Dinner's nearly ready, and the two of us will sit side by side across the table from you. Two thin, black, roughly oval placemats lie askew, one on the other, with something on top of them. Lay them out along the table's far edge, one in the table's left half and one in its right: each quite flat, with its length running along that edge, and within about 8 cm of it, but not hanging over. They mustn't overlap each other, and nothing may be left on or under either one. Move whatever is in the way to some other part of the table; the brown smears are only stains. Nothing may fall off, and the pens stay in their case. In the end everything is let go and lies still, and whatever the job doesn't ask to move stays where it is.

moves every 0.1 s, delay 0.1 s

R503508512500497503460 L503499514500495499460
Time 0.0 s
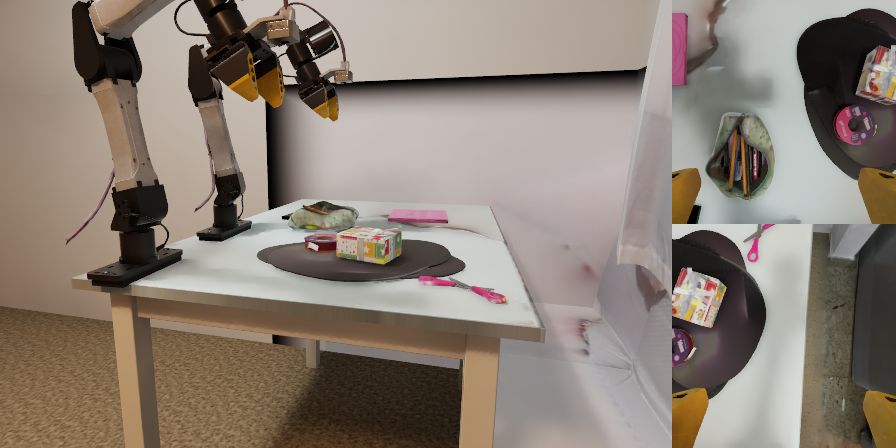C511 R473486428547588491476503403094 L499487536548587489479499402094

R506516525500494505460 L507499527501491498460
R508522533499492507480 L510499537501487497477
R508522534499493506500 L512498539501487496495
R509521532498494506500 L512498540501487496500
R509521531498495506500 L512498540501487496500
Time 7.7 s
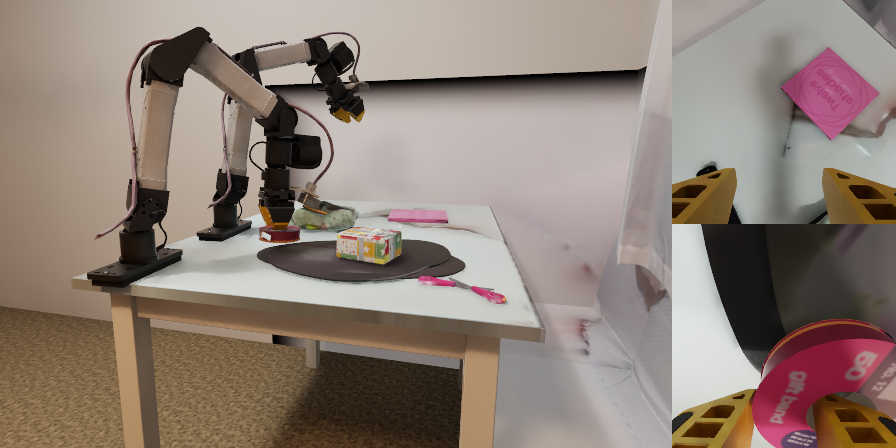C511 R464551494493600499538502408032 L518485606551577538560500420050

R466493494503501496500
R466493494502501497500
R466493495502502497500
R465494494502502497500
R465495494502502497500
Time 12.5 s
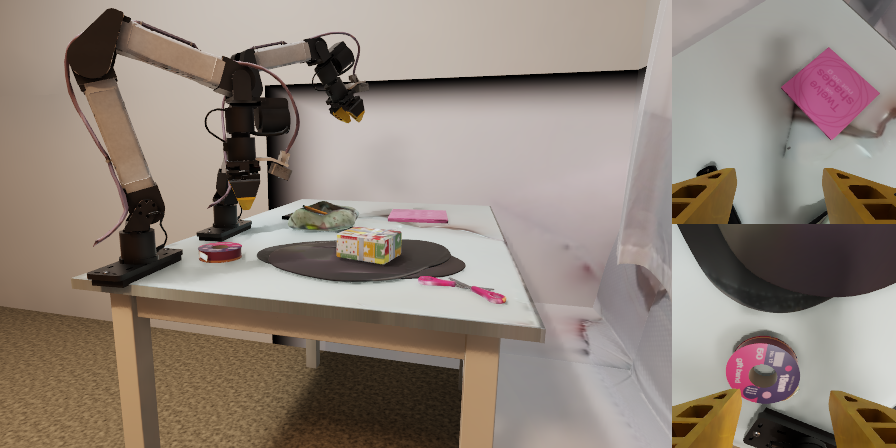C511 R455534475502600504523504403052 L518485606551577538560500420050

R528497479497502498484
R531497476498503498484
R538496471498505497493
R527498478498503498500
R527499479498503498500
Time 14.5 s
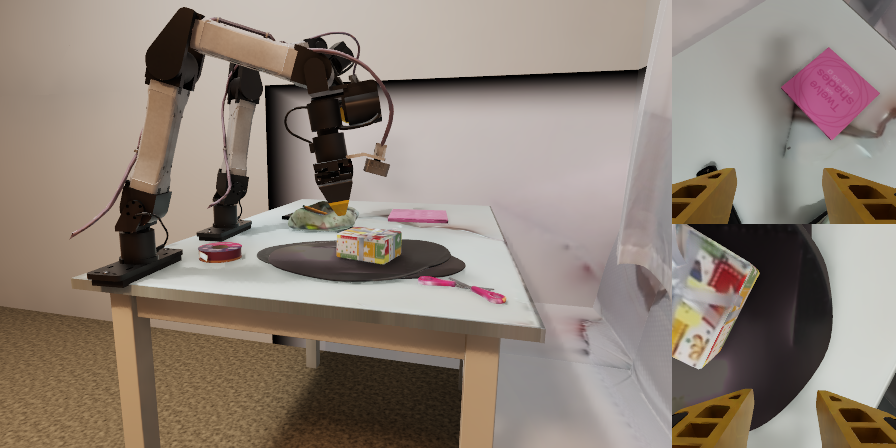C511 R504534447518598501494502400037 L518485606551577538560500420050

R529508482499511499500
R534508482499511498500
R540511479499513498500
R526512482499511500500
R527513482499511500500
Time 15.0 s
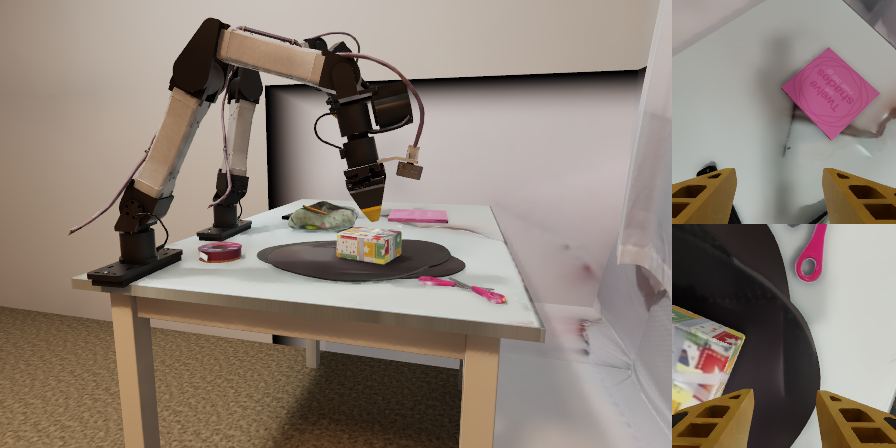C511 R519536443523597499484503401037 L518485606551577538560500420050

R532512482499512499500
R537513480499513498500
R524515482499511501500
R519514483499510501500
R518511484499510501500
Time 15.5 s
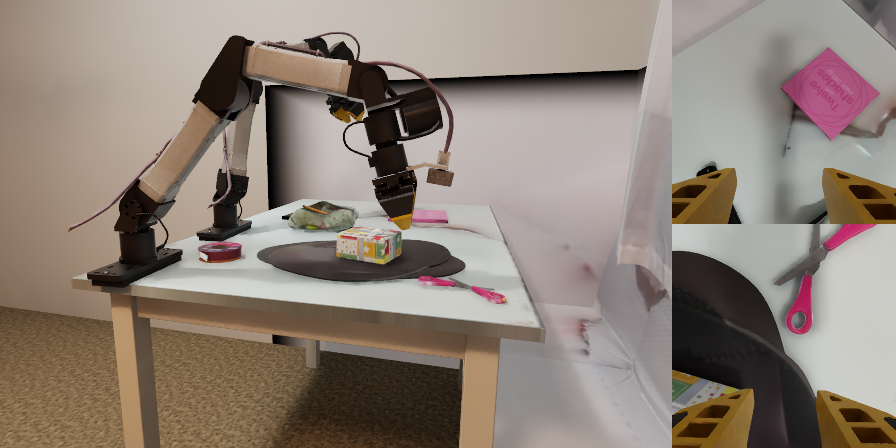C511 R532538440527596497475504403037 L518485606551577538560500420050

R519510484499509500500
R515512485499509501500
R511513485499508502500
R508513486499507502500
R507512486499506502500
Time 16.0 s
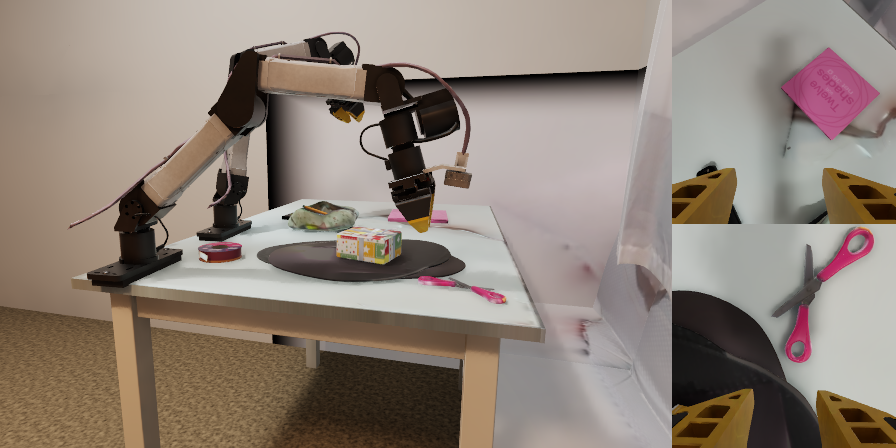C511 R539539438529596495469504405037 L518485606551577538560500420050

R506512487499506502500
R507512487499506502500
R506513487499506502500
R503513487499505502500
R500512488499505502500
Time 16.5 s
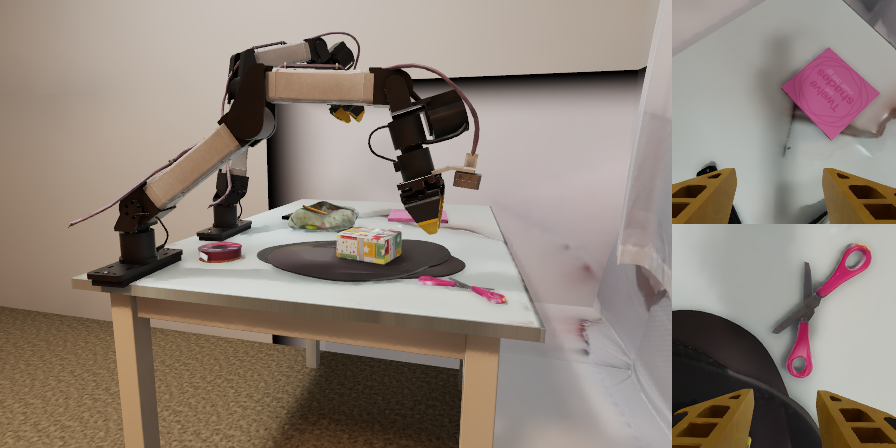C511 R543540437530595495467505406037 L518485606551577538560500420050

R498511488499504503500
R498511489499504503500
R498511489499504503500
R498512489499504503500
R498510491499503503500
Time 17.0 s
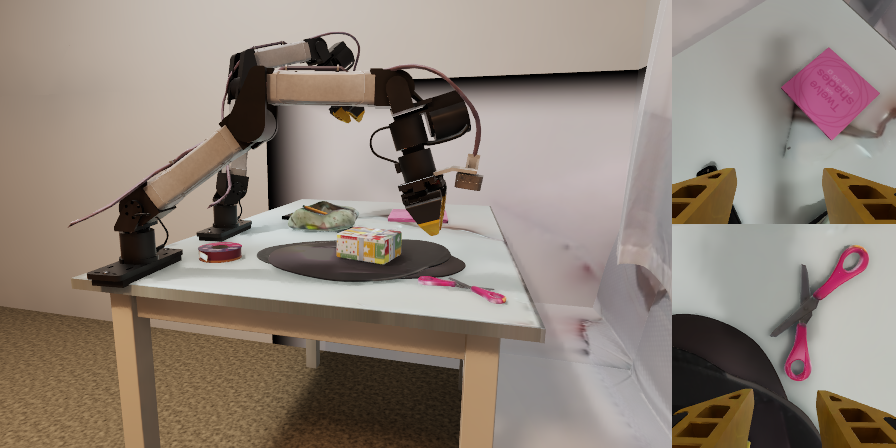C511 R543540436529595494465505406037 L518485606551577538560500420050

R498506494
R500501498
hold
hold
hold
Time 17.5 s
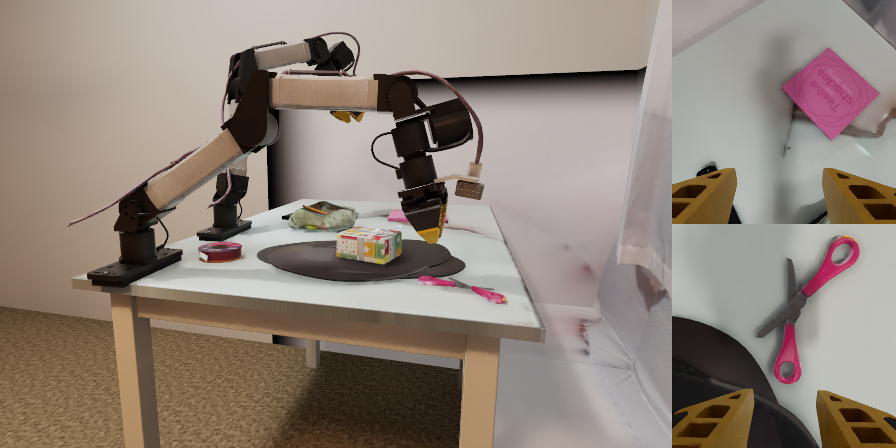C511 R543543434527596493463503407037 L518485606551577538560500420050

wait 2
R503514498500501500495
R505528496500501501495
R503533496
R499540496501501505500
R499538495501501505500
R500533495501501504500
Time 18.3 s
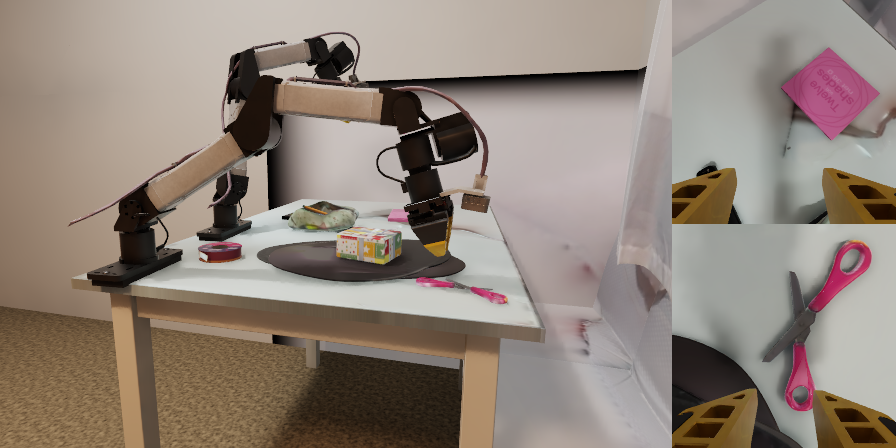C511 R546549433529596492462504408033 L518485606551577538560500420050

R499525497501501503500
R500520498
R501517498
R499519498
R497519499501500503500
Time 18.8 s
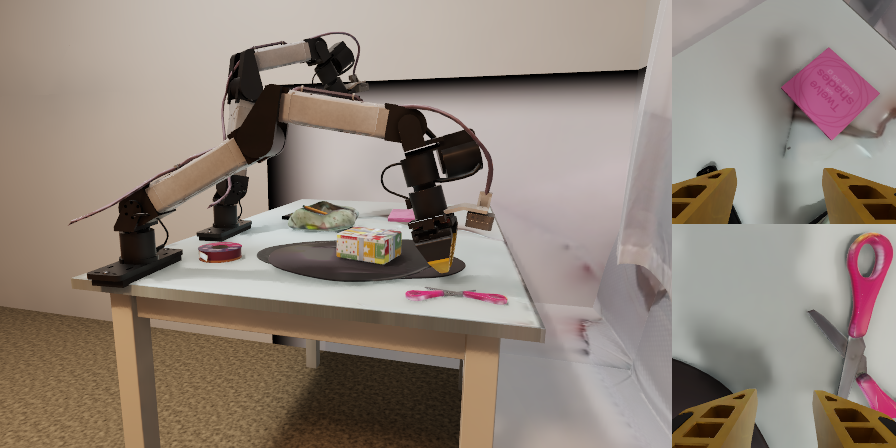C511 R547556432528596492461504408033 L518485606551577538560500420050

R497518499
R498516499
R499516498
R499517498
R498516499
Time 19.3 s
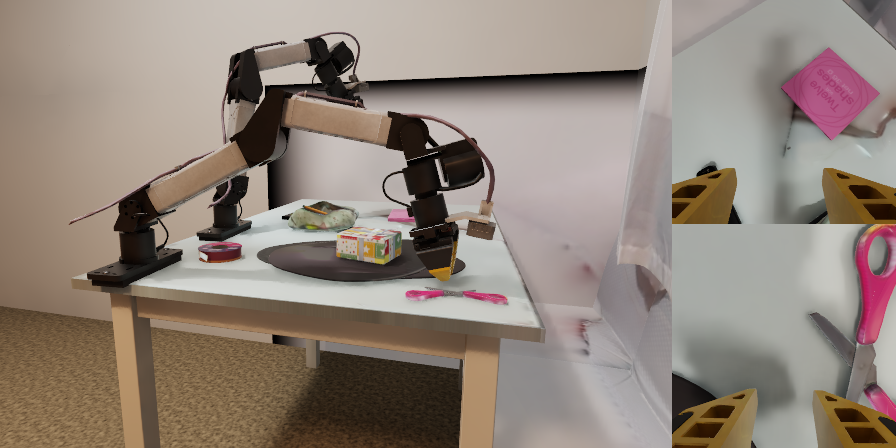C511 R548559431527596492461503408033 L518485606551577538560500420050

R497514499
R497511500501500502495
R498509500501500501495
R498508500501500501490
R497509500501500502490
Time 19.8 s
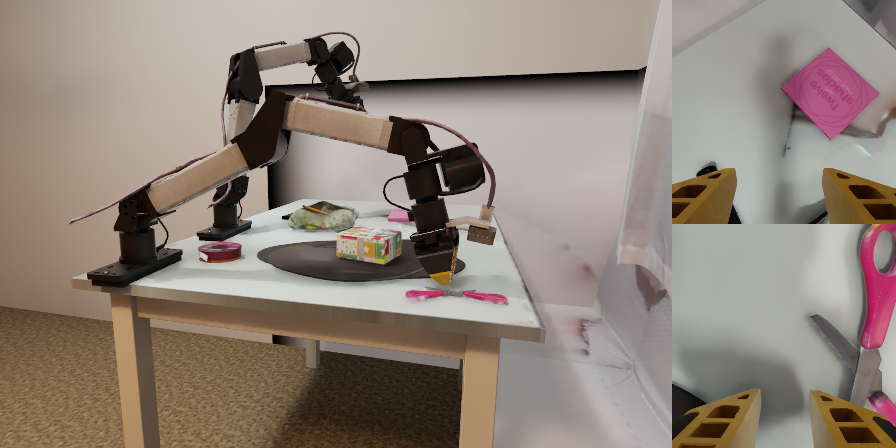C511 R548561431527596492461503408026 L518485606551577538560500420050

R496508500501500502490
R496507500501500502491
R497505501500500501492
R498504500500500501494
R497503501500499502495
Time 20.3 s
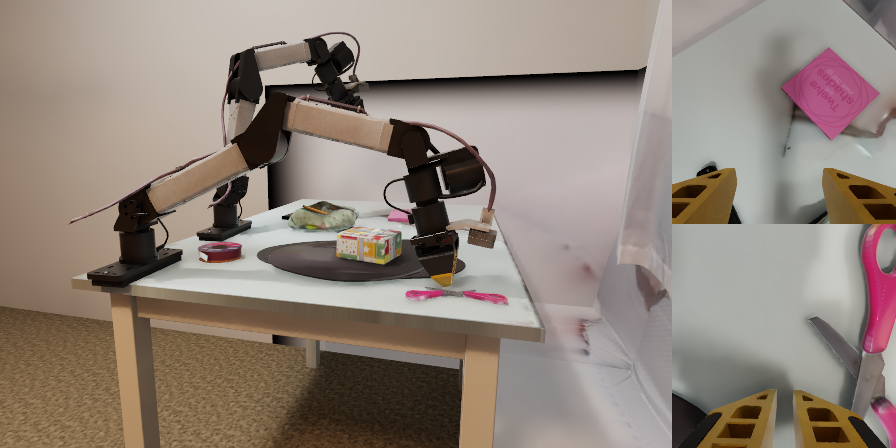C511 R548562431527596492461503408007 L518485606551577538560500420050

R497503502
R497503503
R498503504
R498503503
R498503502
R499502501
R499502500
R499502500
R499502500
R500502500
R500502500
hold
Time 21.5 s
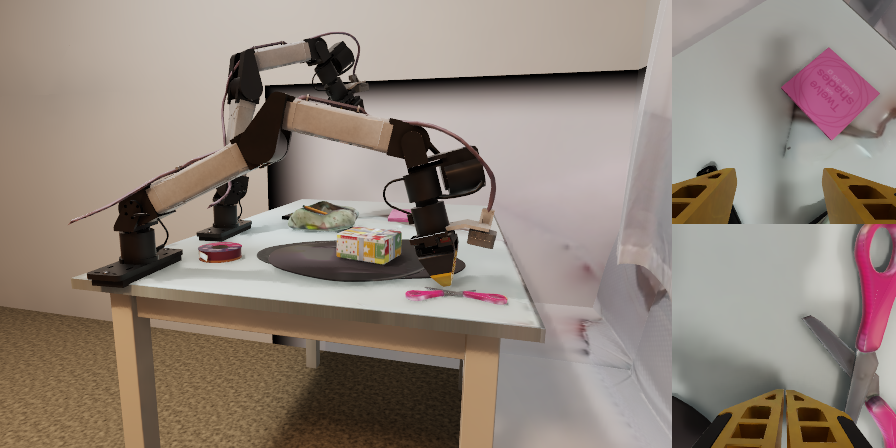C511 R548562430526596492461503408000 L518485606551577538560500420050

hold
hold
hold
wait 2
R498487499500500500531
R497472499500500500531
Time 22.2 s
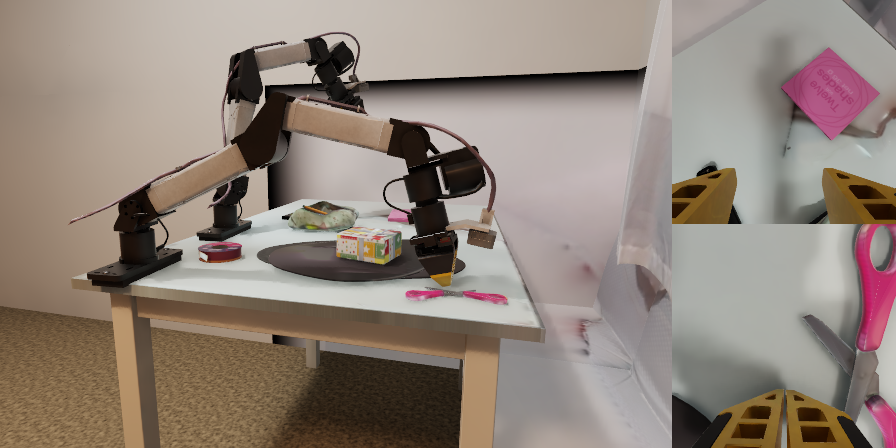C511 R547562430526596492461502408007 L518485606551577538560500420050

R504468486498503493516
R516465472495506484500
R519468463493508481500
R513469460493509484500
R508470467494507488500
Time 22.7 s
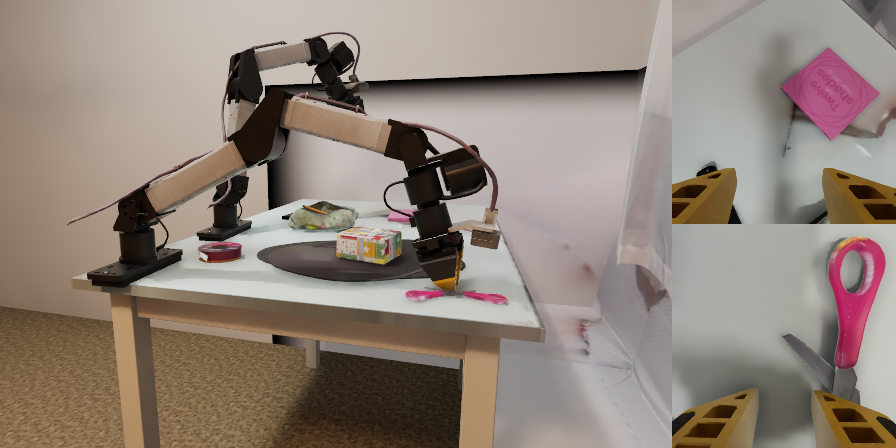C511 R550562425532594489458504409031 L518485606551577538560500420050

R507477477495505492500
R508482484496504494500
R508483487496503494500
R511487488497503494500
R511490488497503495500
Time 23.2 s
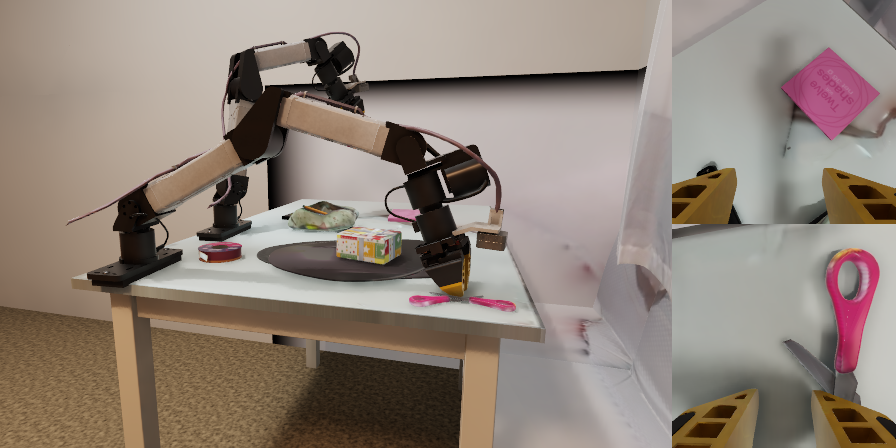C511 R551562420536592486455504411031 L518485606551577538560500420050

R510492489497502495500
R507493490498502496500
R506496491498502497500
R506498491498502497500
R506501491498502497500
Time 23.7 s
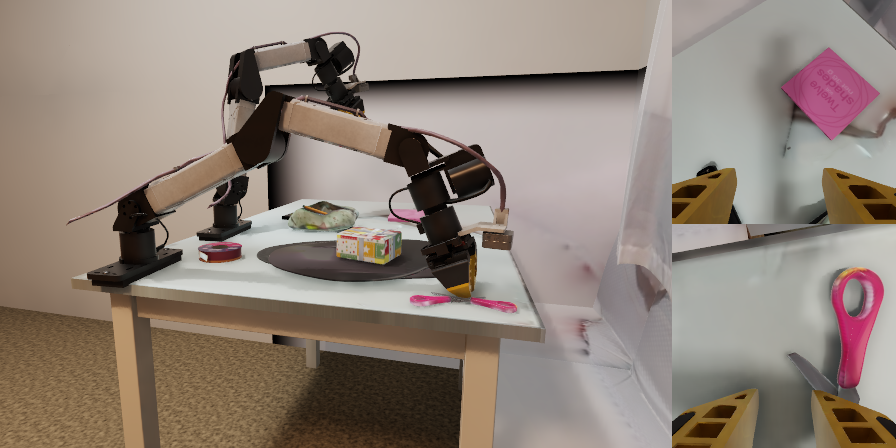C511 R554562418538591485455504411031 L518485606551577538560500420050

R506503491499502498500
R504503492
R501503493
R499503494500502500495
R499503494500502500495
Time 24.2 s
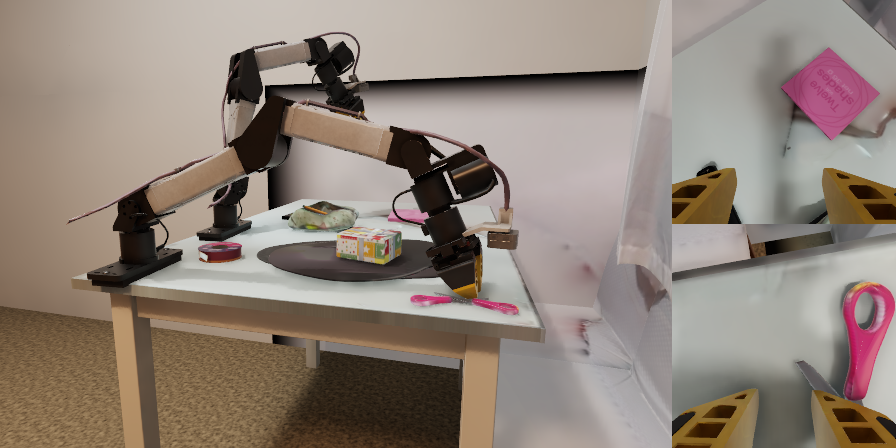C511 R556562417540590483455504411030 L518485606551577538560500420050

R499503495500502500490
R499503496500501500490
R499503496500501500490
R498503497500501501491
R498503498500501501493
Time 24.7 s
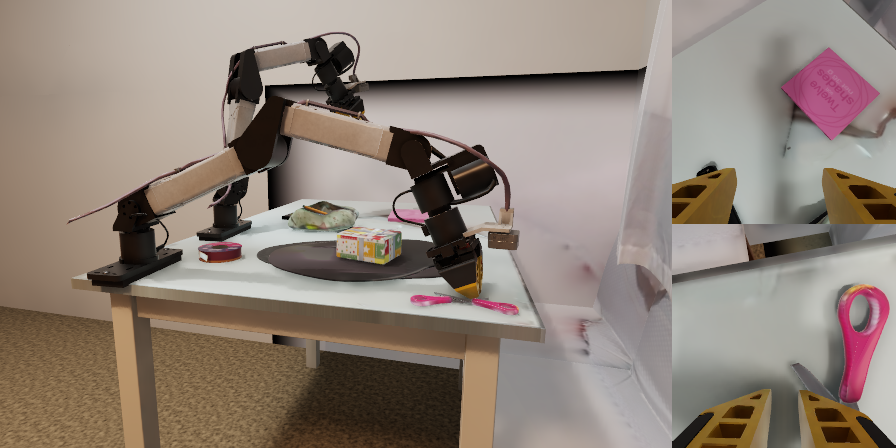C511 R556562416540590483454504411013 L518485606551577538560500420050

R499503499500501501495
R498503499500500501495
R498503500
R498503500
R498503500
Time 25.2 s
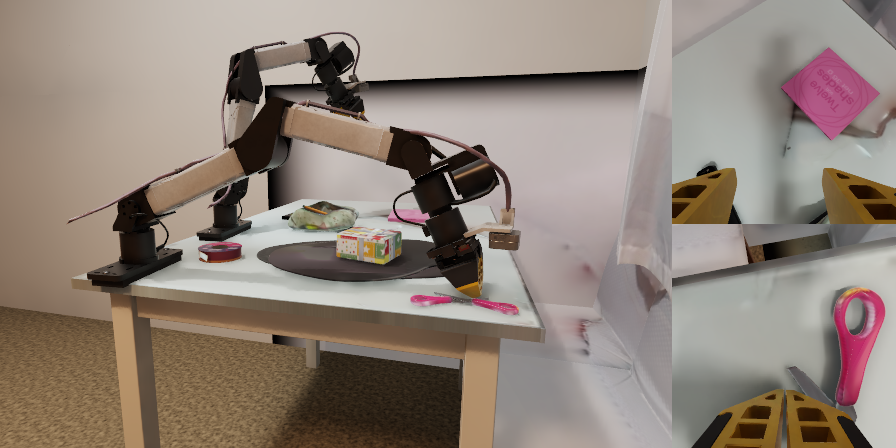C511 R556562416540590483454504411000 L518485606551577538560500420050

R498503500
R498503500
R498503500
R498503500
R498503500
R498503500
R498503500
R498503500
R498503500
R498503500
R498503500
R498503500
R498503500
R498503500
R492490503
R486476506
R479462507500501501533
R479447505499502498533
R488445499498504494518
R498444493497506490500
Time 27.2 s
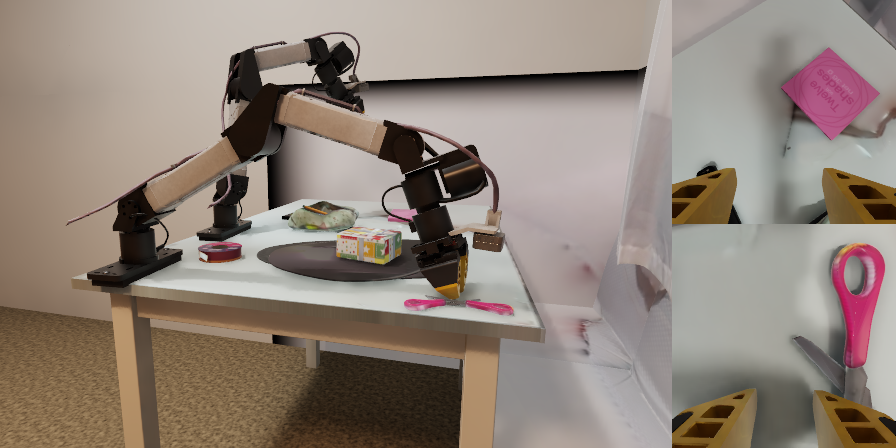C511 R548562418532593484453501412033 L518485606551577538560500420050

R505443488495508487500
R507442486494508486500
R508440485494508486500
R508439485494508486500
R509439485494508485500
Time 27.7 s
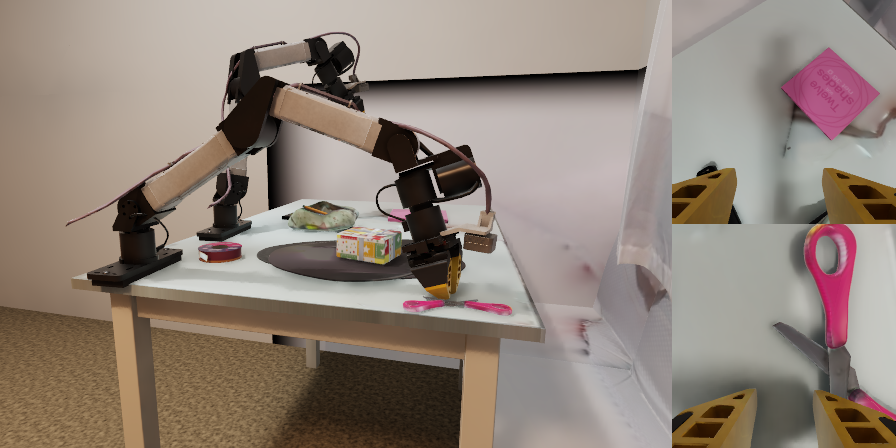C511 R545562416531593481447500415033 L518485606551577538560500420050

R510439486494507485500
R510440489494505486500
R511441492495504486500
R511442494495503487500
R511442494495502487500
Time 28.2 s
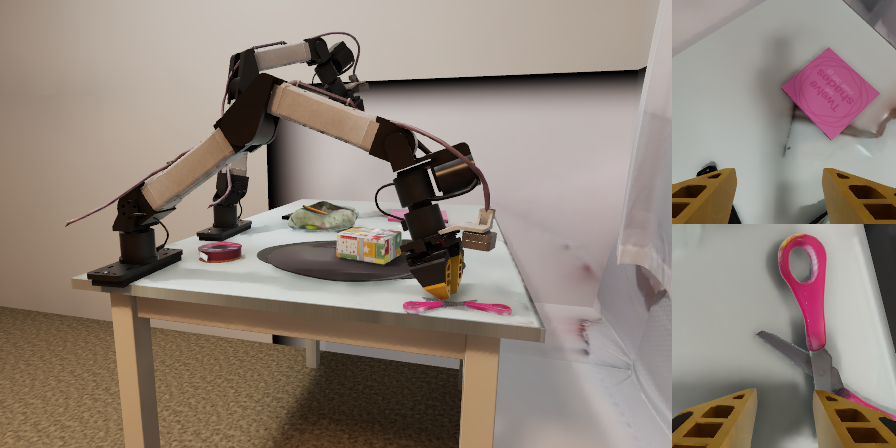C511 R544561414532592478443500418033 L518485606551577538560500420050

R511442494495502487500
R510445495496502488500
R507456497497501491500
R505472499498501494500
R503486500499500497500
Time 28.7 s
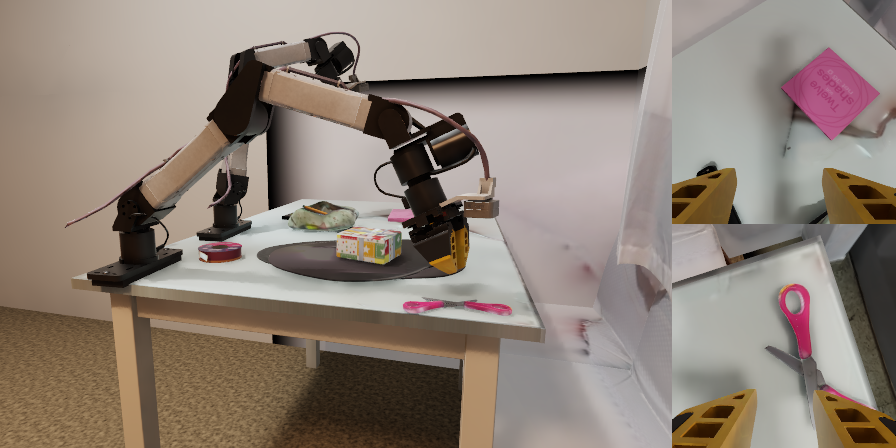C511 R547549412539588474442502419033 L518485606551577538560500420050

R503494500
R502496501
R502496501
R502496501
R502496500
R502497500
R501498501
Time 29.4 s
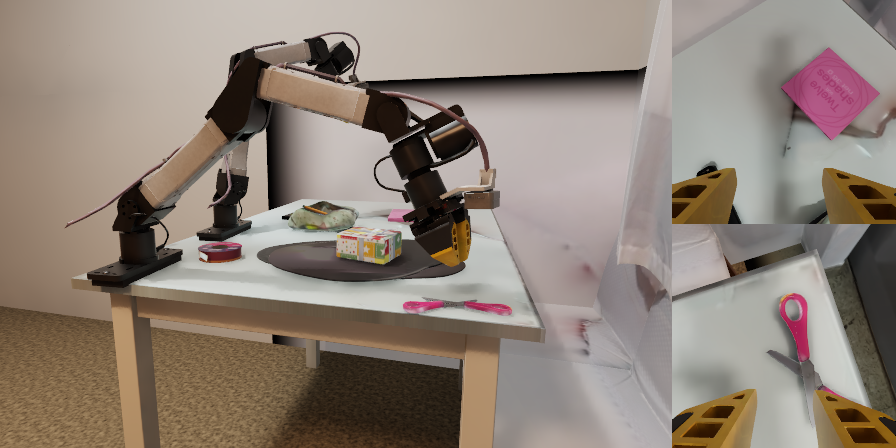C511 R547547412541587473441503419033 L518485606551577538560500420050

hold
hold
R499508492502493503500
R497515483503486505500
R500525481504485506500
R501540483504486507500
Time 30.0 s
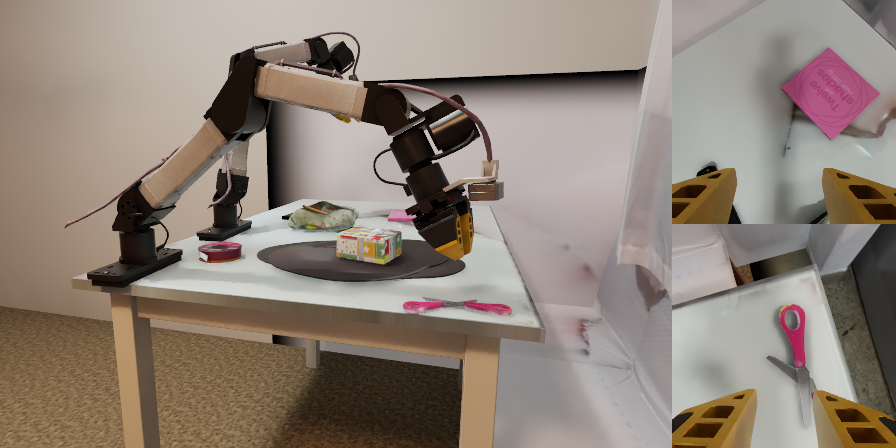C511 R548543408543587476446504416033 L518485606551577538560500420050

R504553494504489508500
R505557502504492508500
R504548506504494507500
R504540505503496505500
R504535504503497504500
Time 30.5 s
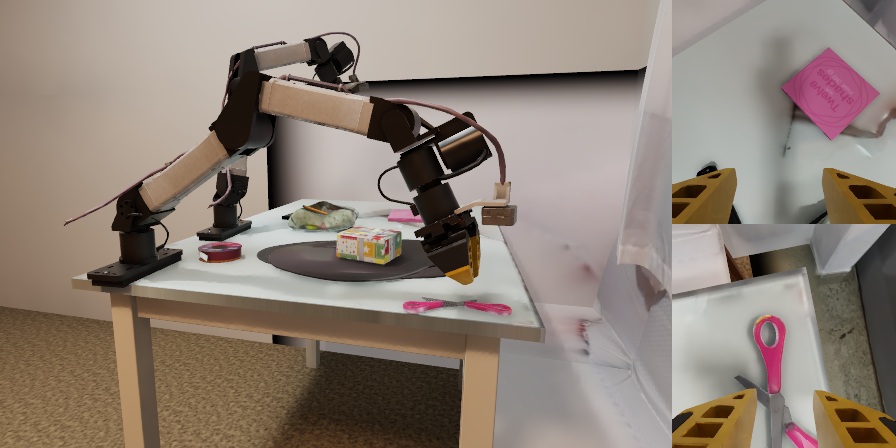C511 R549551402542588479452503412033 L518485606551577538560500420050

R504536503503497504500
R502536504503497505500
R500537504503497505500
R500537504503498505500
R500538503503498505500
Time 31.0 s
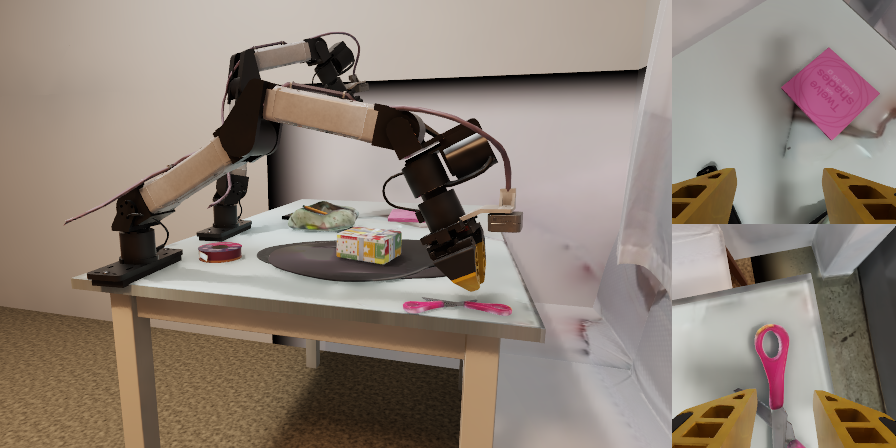C511 R551553402543588480452503412033 L518485606551577538560500420050

R501539503503498505500
R500537503503498505500
R498533504503498505500
R497531505503498505500
R497530505503498505495
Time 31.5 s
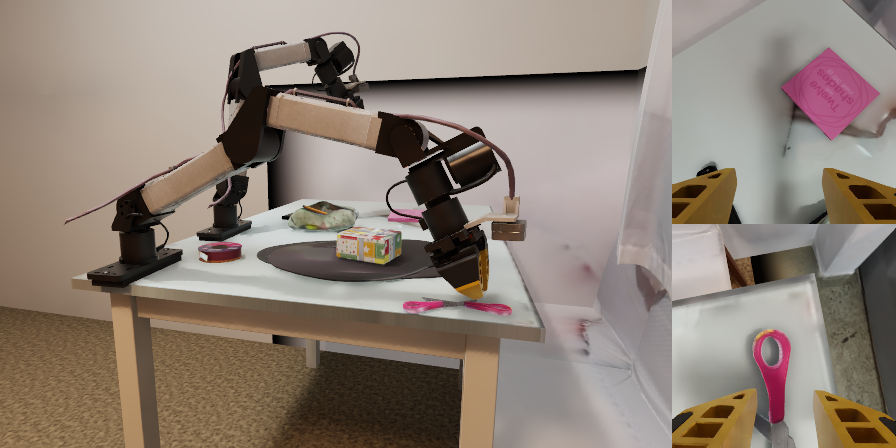C511 R552556401543588480452503412033 L518485606551577538560500420050

R497529505503498505495
R497530505503498505490
R495528505503498505490
R496518503502498503490
R497508502501499502490
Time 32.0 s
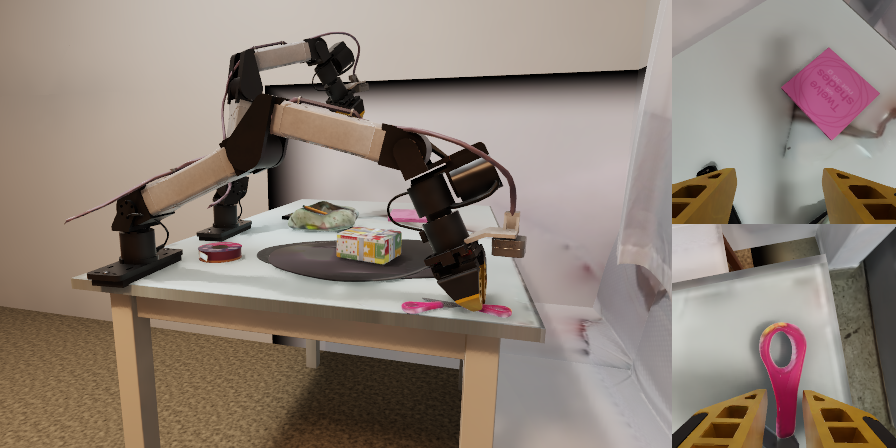C511 R552561402540590482453503412019 L518485606551577538560500420050

R498505501500499501492
R498505501500500501493
R497505501500500501495
R497505501501500501495
R496505501501500502505
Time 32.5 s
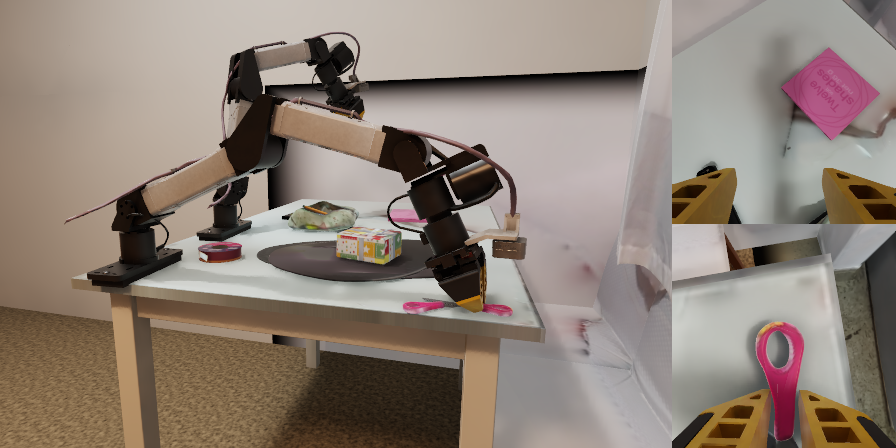C511 R552562402541589482454503411015 L518485606551577538560500420050

R496505501
R497504502
R497505502
R497504501
R497504501
R498504501
R499503501
R499503501
R499503501
R499503501
R499503501
R499503501
R499503500
R499503500
R499502501
R499502501
R499502501
R501492500500500499500
R503482499499500497500
R503467499498500493500
R504452499497500490500
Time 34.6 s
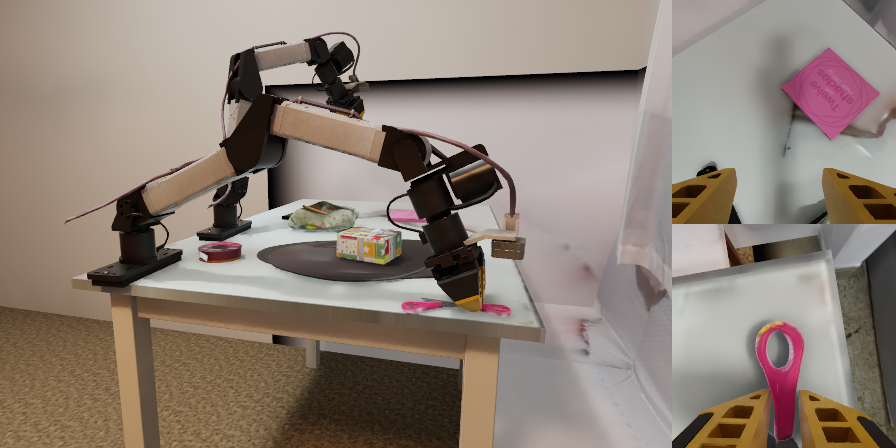C511 R552562403540590483455503411016 L518485606551577538560500420050

R492447504497501491500
R485440506496501491500
R483436506496502490500
R484434507495502488500
R483434509495503488500
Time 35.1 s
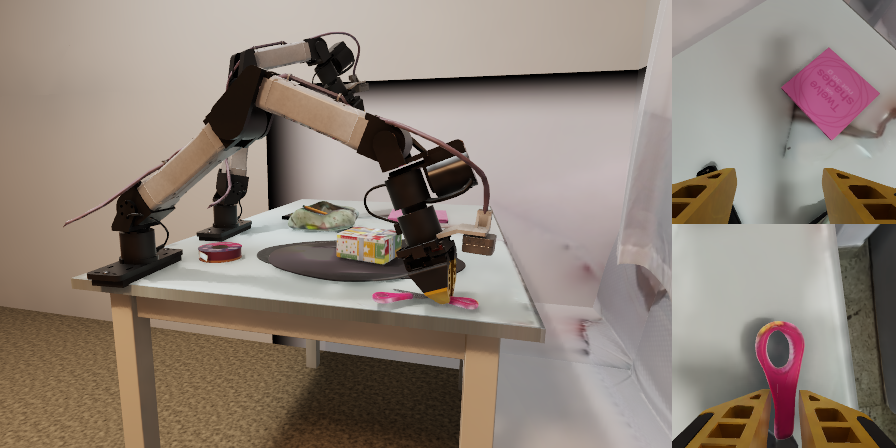C511 R540559407535593486455503411016 L518485606551577538560500420050

R479438512495503489500
R493443507494502488500
R492446507495502488500
R487449508495502489500
R478449511495503490500
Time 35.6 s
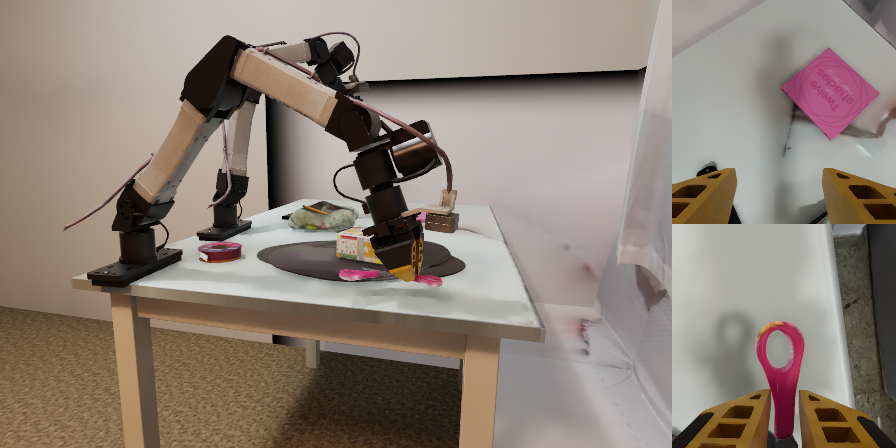C511 R527553413533593487454504411016 L518485606551577538560500420050

R492449506494503488500
R492450506494503488500
R486455507494503489500
R476457510494503490500
R490456504494503489500
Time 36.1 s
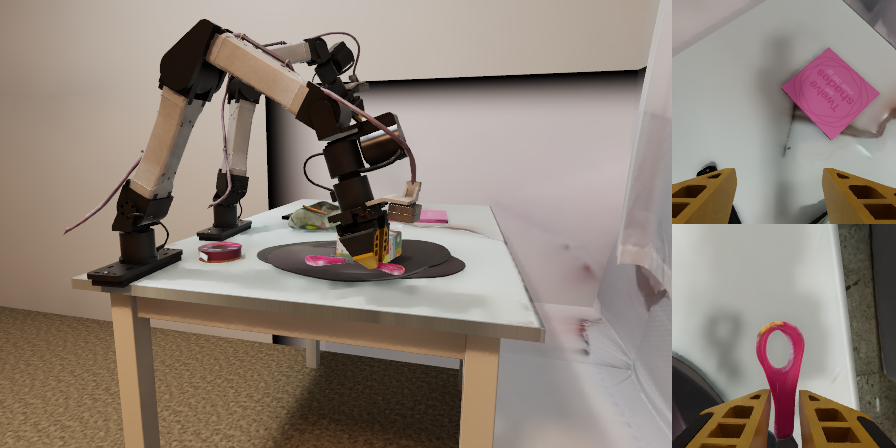C511 R514550420530595488453504412016 L518485606551577538560500420050

R491458503493503488500
R484463504493503488500
R474466508493503489500
R489464503493503488500
R490466502493504487500
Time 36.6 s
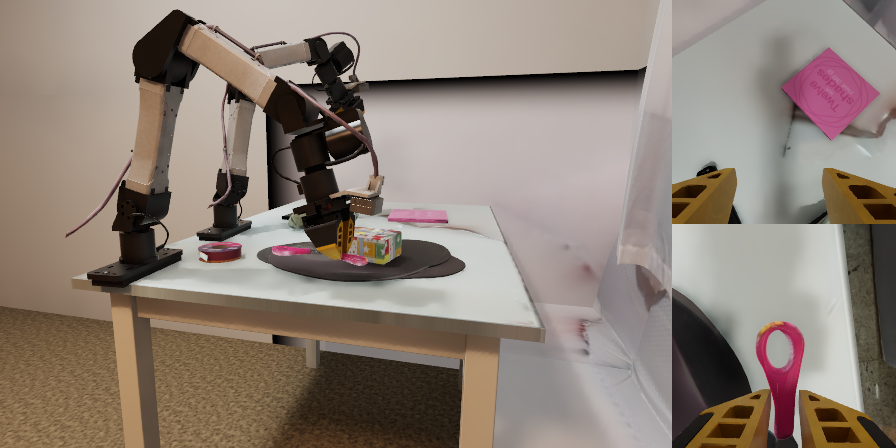C511 R501547425529595489453504412016 L518485606551577538560500420050

R484471503493504488500
R474474506493504489500
R489471501493503488500
R490472500493503488500
R485476502493503488500
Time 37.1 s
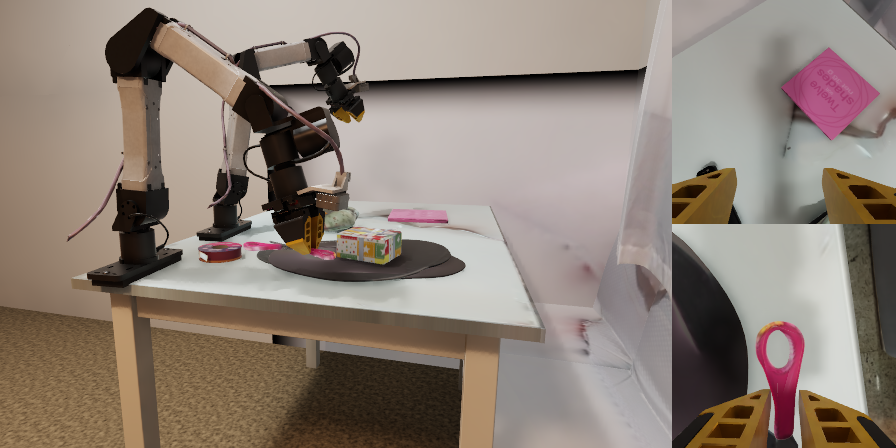C511 R489547430530595488452504413015 L518485606551577538560500420050

R476478506493503489500
R489475501493503488500
R490477501493504488500
R483481502493504489500
R475483505493504489500
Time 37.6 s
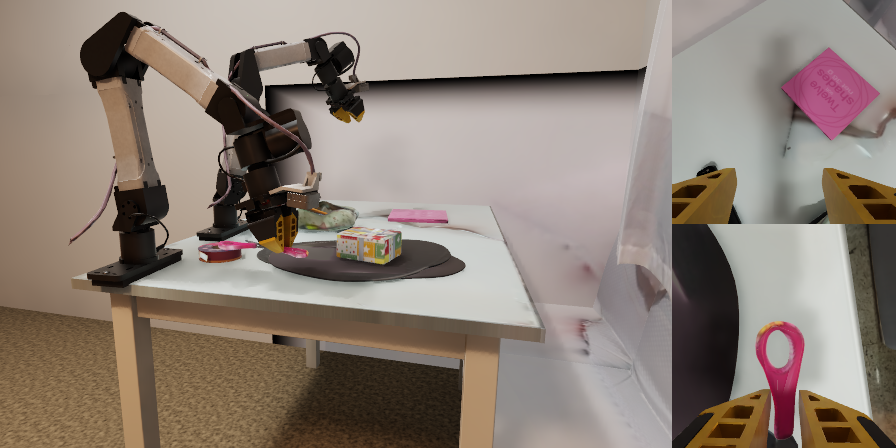C511 R476548435531594487451504413016 L518485606551577538560500420050

R488480500494504489500
R491489499494504490500
R490499500494503490500
R488503501494503490500
R498502497494503489500
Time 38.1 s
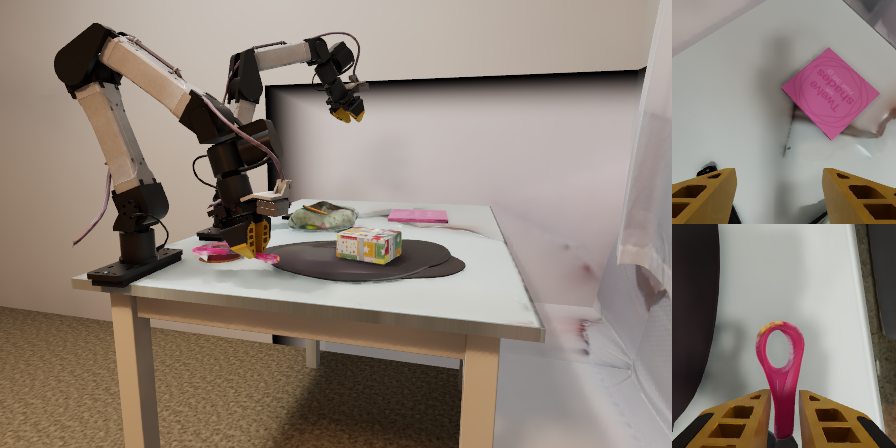C511 R463552439530594486450503413016 L518485606551577538560500420050

R508502494494503489500
R511502493494503490500
R511500493494503491500
R511497493494503492500
R513494492494503492500
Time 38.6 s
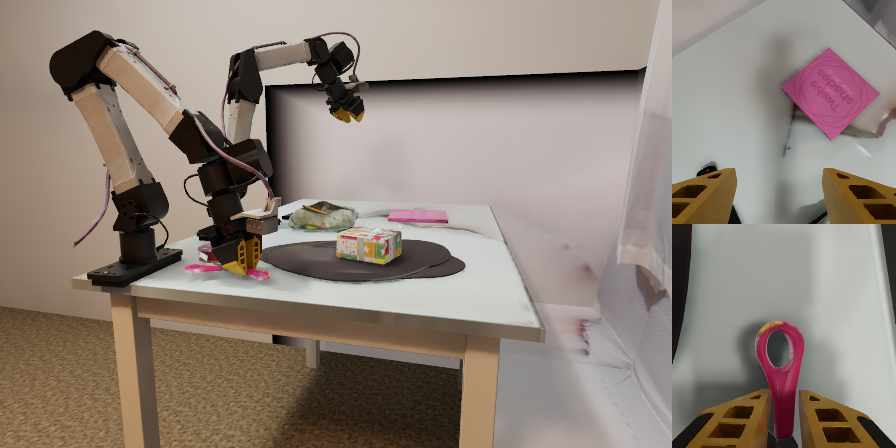C511 R460560441532594486450504413016 L518485606551577538560500420050

R514493492495503491500
R514493491495502491500
R512495492495502492500
R510498493495502493500
R508499493496502494500
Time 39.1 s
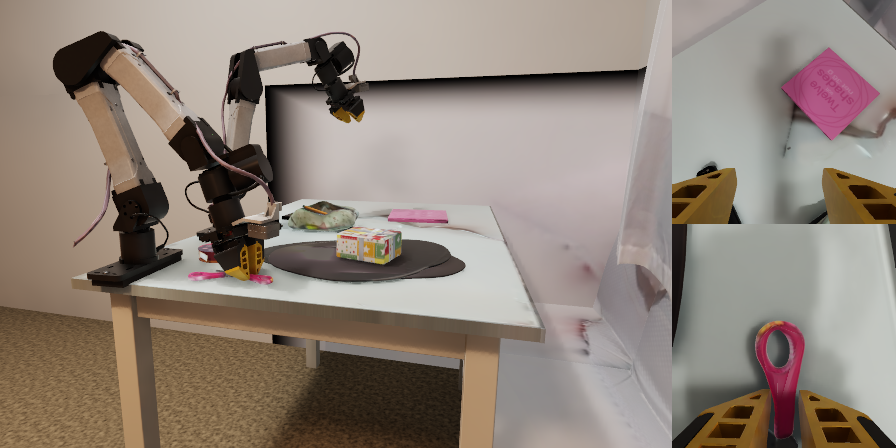C511 R462562440535592484450504414016 L518485606551577538560500420050

R506498495496502496500
R503498496497502497500
R503497496497502497520
R503497496497502497520
R503497495497502497511
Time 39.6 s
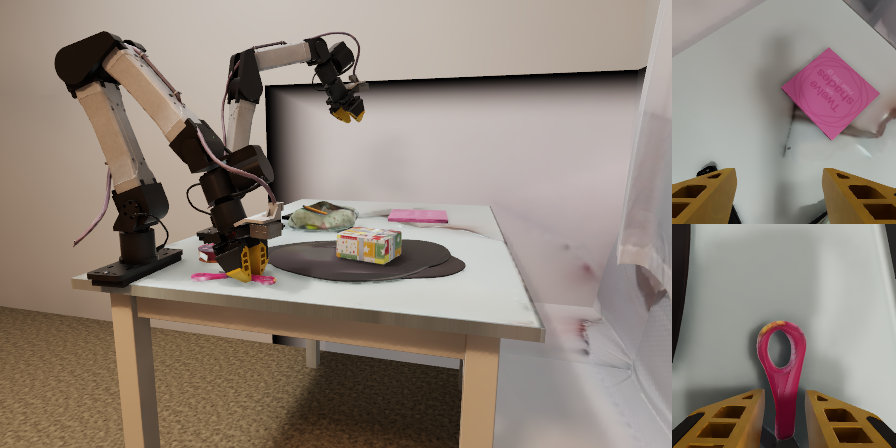C511 R463562440537591483450504414029 L518485606551577538560500420050

R502497495497502497500
R502497495497502497500
R502497495497502497500
R502498495497502497500
R502498495497502497500
R502498495497502497500
R502497495497502497500
R502497495497502497500
R502497495497502497500
R502498495497502497500
R502498495497502497500
R502498495497502497500
R502497495497502497500
R502497495497502497500
R502497495497502497500
R502498495497502497500
R502491495497502497500 L509512499499501501509
R502483495497502497500 L518524497498503503509
R504475495497502496500 L524537496497504505505
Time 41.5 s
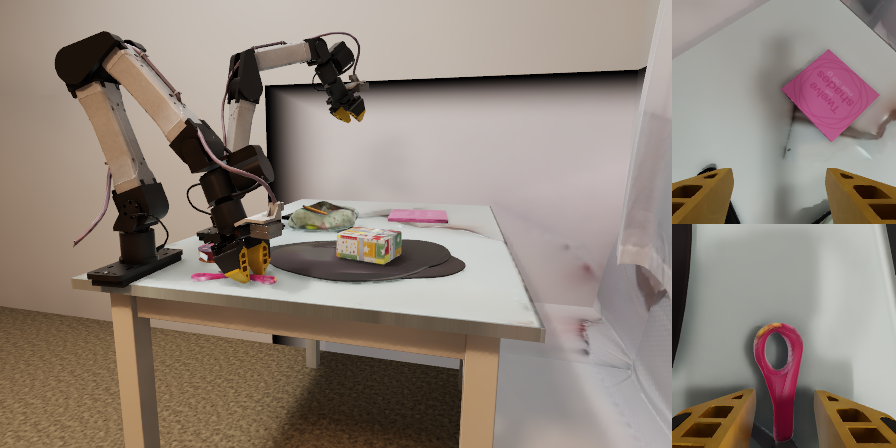C511 R463562440536592483450504414034 L519485607551577539560500420056

R509475494497502494500 L519535495496503506500
R517462493496501490500 L520536493496503506500
R521449493496500488500 L522534493497503505500
R526437492495500485500 L526539492497504506500
R530445491495500483500 L519534493497502506500
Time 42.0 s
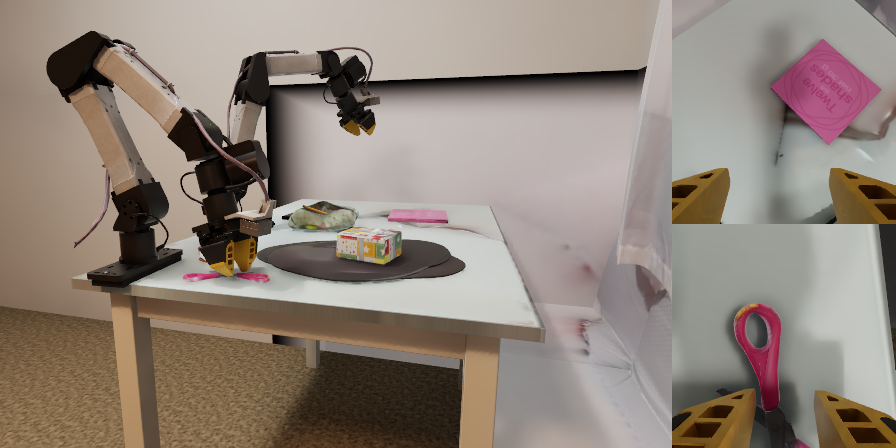C511 R456557441527595485450501414034 L527497606549580534556501417058

R527453492496496482500 L518535494497502506500
R521459494496491483500 L520534495497502505500
R520456495496487482500 L525540493497503505500
R521459495496489483500 L519533493497502505500
R520459495496488483500 L519532493497502505500
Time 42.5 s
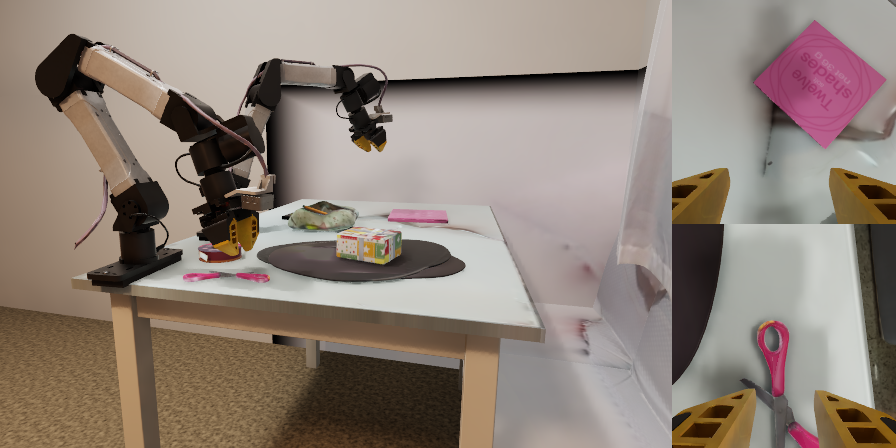C511 R459549441535593488456505410034 L536510604545584529552501415058

R519457496496487483500 L522532493497502504500
R519454496496485482500 L527536494498503504500
R520457496495488483500 L523525494499503503500
R519458496495487483500 L523522494499503502500
R517457496496486483500 L526520496499503501500
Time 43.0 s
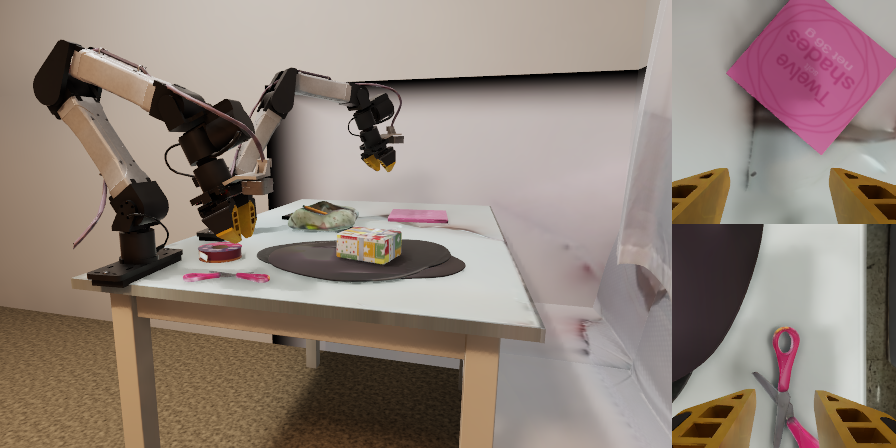C511 R459543441543590496470510405034 L542524602539589524549501413058

R517453495495485481500 L530527495499504502500
R518456496495487482500 L523524494498503502500
R516456497494486482500 L523525493498503503500
R515456497494485482500 L526524493498504502500
R515452497494484481500 L529530493498504503500
